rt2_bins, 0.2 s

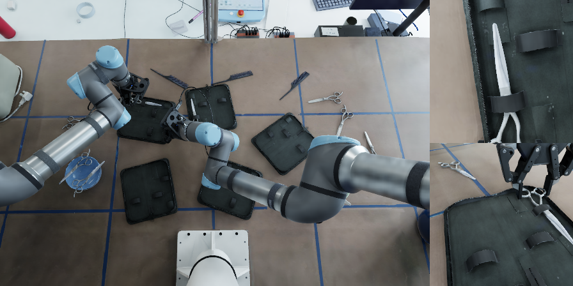R 538 195 18, 36 63 -69, 86 -51 -1, 0. L 676 341 14, 1 4 -100, -94 35 0, 56. Camera 149 1 1041, 29 -1 -96, -3 -100 1

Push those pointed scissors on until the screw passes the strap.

0 128 129 128 128 128 128 255 128 126 128 128 128 128 120
